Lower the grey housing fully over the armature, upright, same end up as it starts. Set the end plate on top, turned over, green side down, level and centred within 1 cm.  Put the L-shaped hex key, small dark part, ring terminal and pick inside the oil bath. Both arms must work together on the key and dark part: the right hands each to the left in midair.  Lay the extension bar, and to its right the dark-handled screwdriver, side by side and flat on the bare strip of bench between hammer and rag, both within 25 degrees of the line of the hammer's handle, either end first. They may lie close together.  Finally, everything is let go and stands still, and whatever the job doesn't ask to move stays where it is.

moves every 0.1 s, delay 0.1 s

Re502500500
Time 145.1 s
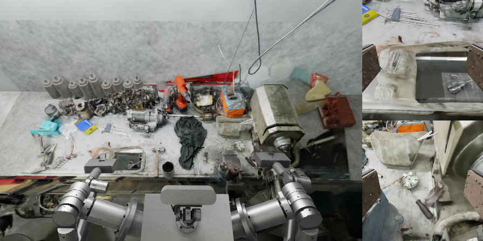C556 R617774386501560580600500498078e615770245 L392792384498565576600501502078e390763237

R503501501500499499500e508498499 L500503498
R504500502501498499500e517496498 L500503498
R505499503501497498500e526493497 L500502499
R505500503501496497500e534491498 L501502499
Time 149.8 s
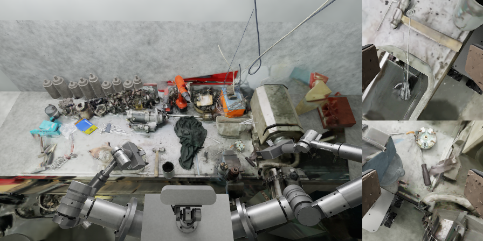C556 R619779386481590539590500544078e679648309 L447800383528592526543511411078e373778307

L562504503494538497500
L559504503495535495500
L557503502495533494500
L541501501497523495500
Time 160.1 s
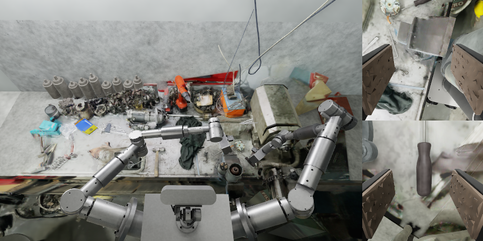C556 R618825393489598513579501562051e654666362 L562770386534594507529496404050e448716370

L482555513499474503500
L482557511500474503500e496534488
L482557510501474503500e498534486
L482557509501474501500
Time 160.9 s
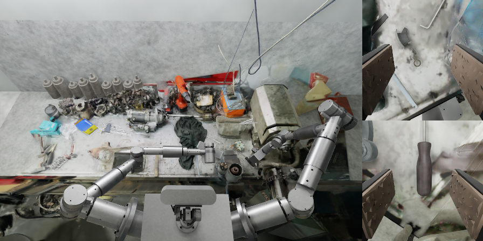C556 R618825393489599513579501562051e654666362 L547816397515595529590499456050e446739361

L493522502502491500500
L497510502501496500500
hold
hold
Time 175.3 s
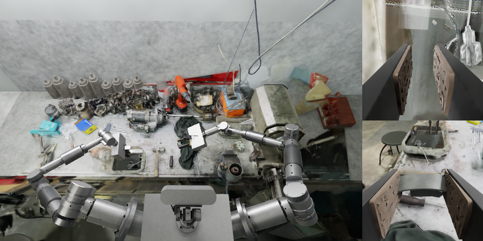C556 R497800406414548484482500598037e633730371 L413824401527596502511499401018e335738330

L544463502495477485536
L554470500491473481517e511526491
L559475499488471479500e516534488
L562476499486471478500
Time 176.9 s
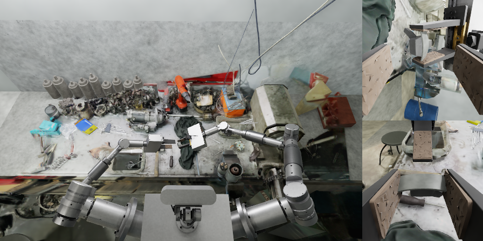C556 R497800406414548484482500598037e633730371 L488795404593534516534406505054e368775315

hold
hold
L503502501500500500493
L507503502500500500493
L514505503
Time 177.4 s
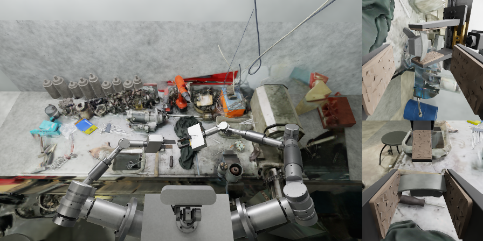C556 R497800406414548484482500598037e633730371 L489795404593534517533406505049e369775315

L520508504
L520508504
L519506504
L513504502
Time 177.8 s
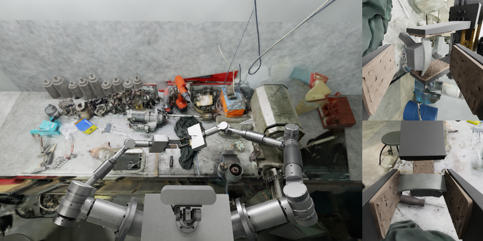C556 R497800406414548484482500598037e633730371 L496798406593534517533406505048e374776318

L508502501
L504501501500500500460
L501500500500500500460
L500499500499500500471
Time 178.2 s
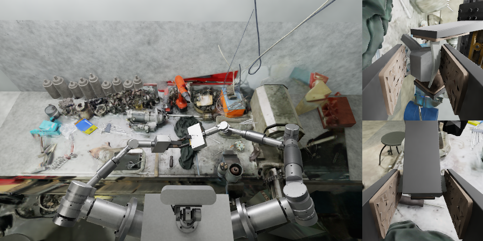C556 R496799406414548485483500598037e633730371 L499801407592534517534406505029e376777320

L500499500499500500472
L501500500500500500472
L500500500
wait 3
R500500500500500500520
R500501500500500500520
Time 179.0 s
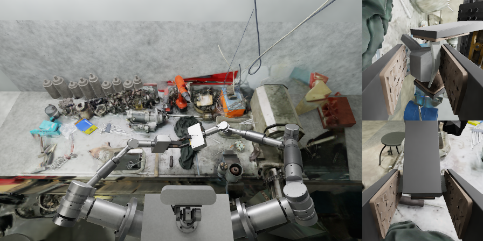C556 R496799406413548485483500598040e633730371 L499801407592534517534406505029e376777320

R500500500500500500513
hold
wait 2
R511494502 L484495498
R523487504 L469490495500500501490
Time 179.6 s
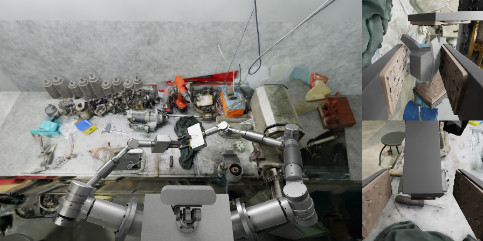C556 R497799406414548484482500598057e634729371 L498799406593534516533406505029e374776319

R535490507492505495493 L452498493498500510490
R542495508484509491493 L441508491496500519490
R540506508477513487500 L437512492497500523490
R537514507471517483500e505479504 L437514491497500524490e467477504
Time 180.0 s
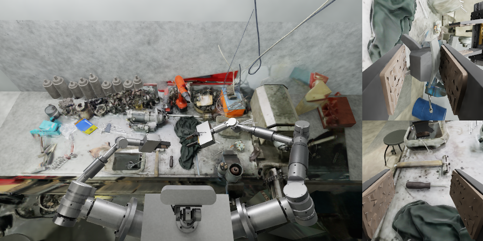C556 R512797408417553483493520598051e641720371 L477799403585551515550414509028e361770318

R535516507470519482500e503481504 L437514491497500525490e473478505
R535517506472520482500 L438513491496501525490
R535516506473522482500 L437513491496501524490
R535515506474523482500 L437512493496500524490
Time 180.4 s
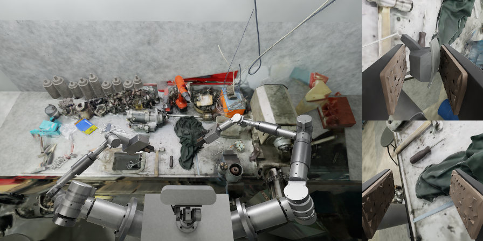C556 R527804410428566479532558575051e642711373 L450806399560579510578439514028e348759321

R535515506476524481500 L437512492496500525490
R535516506477525481500 L438511492497500525490e489482509
R535516506478526481500e495491503 L439512492496500524490e492486507
R535516506479526480500e494494503 L440513491496500523490
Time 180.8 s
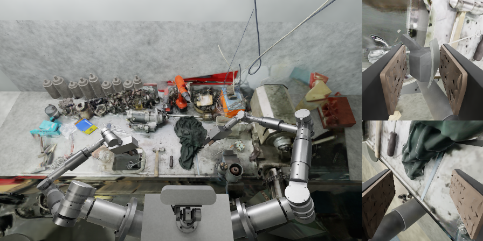C556 R544811413441577477572563529051e640702375 L423811395527596505595473516028e341750326

R535516506480527480500 L451519494497500519490
R534516506482529480500 L461525495497500514490
R534517506484529480500 L476533496499500507490
R535516506484530480500 L488540498500500503490
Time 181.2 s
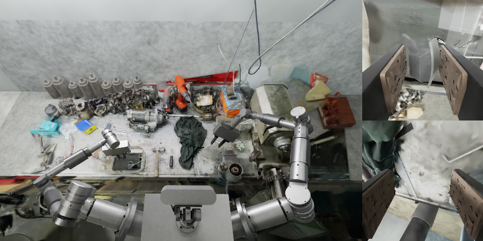C556 R559819415456586475589538475051e636699377 L404820393502600501599497517028e339747327

R533515505487529481500 L491541498e507515489
R531514505489527481500 L494540498e509516489
R521510504493519487500 L496529498
R512506502496511493500 L497517499
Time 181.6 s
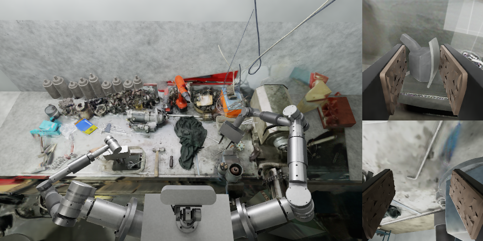C556 R573825417471592474575505435051e631697379 L400837392500600501599500517028e341751323

R505503501498506496500 L499508500
R501501500 L500502499
Re504503499
Re504504499
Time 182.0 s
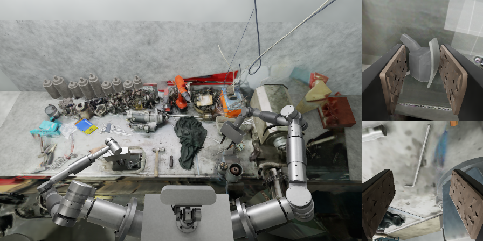C556 R575826418474593473570500429051e630697379 L399840392500600501599500517028e342752323

hold
hold
hold
hold
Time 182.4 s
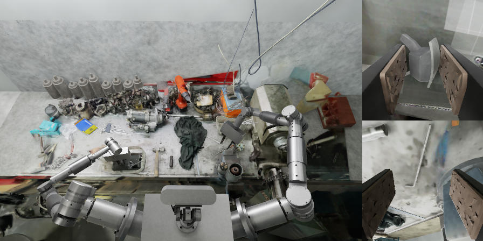C556 R575826418474593474570500429051e631698379 L399840392500600501599500517028e342752322

R500506500500500500474 L500500500500500500514
R501512500500500500474 L500500500500500500514
R501522499500500500492 L500487500500500500508
R501530497 L500474500
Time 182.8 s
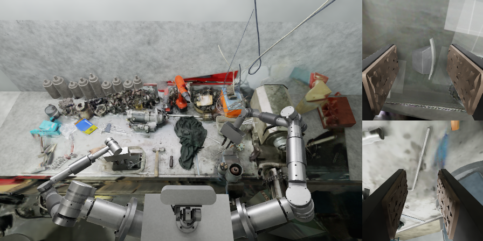C556 R576830418474593473570499429026e630700379 L400839392500600500599500517043e341752323

R501528497 L500459500
R500522498 L499447501
R500514499 L500459501
R499507499 L500475501
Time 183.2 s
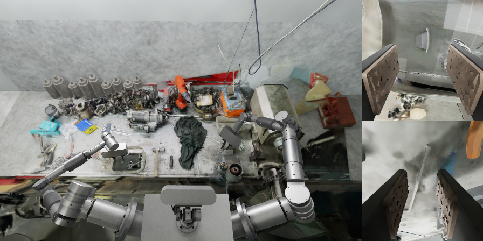C556 R576840417474593473570499429025e628708379 L400822392500600501599500517042e338748324

R500504499 L500488501e501502501
R500503500 L500497501e502504499
R500502500
R500501500
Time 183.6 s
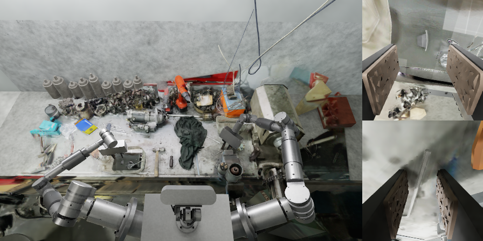C556 R576842417474593473570499429025e627710379 L399817392500600501598500517042e338747325

R500501500500501500475
R500501501500501500475
R499500500500500501494
hold
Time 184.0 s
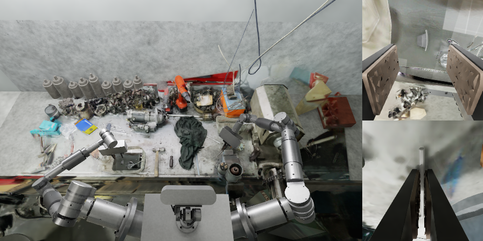C556 R575842418473593474570500428003e627710378 L399817392500600501598500517042e338747325

hold
hold
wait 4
R498487500 L512495501499502497512
R495474500 L524490502499503494512
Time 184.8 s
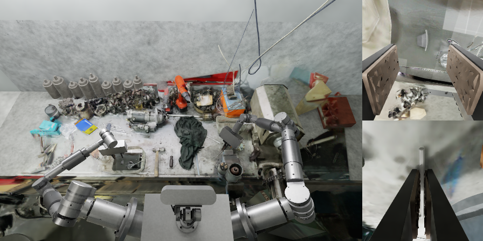C556 R575841417473592473570500429003e628709378 L400817392501600500599499517047e339747326

R491456501 L541483504499504490500
R490442502 L553477505499505486500
R481446501502496503498 L558474506500505485500
R472454499502493507498 L558474506500505486500
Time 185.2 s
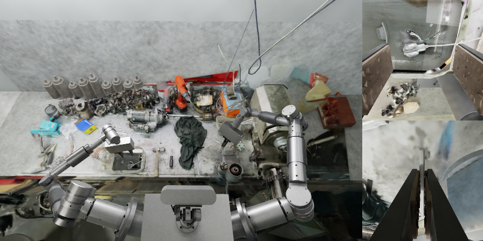C556 R571822417473593474571501429003e631696379 L418809393517599498598484511054e344750331

R458468495504487512498 L558475506500505485500e527517515
R447480493506483515498 L558475506500505485500e529517514
R441486490507482517498 L559475505500505485500
R439488490508481518498 L559474505501505485500
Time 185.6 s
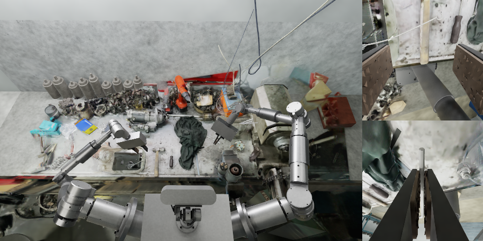C556 R549809414459587473584524450003e630693379 L447797395541591495591459502054e356757338

R439489489509481518498 L558474505501504486500
R438489489510482518498 L557474505501504486500
R439489489511483518498 L553484504501505485500
R439489489512483518498 L550493502502505485500e528518497
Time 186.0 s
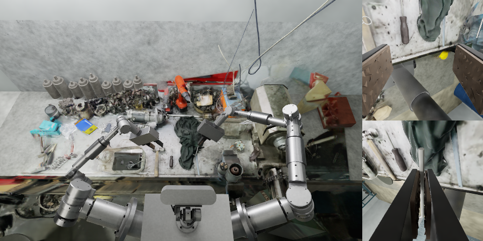C556 R526805410446580472584549477003e626700380 L469788397557582494582442496054e365760342

R441489489512485517498 L541508499502503486500e524521487
R443489489512486517498 L534518496501503486500
R460493493509490512498e488523499 L521517497500502491500
R475496495505495507498 L513512498500501495500
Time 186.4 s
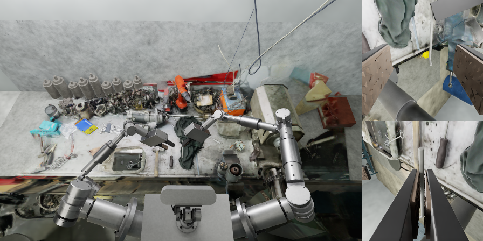C556 R501801405434569472571570507003e620709380 L485792397572569492568427491054e374768338

R489498498502498503498 L506506499
R498499500 L502501499
hold
hold
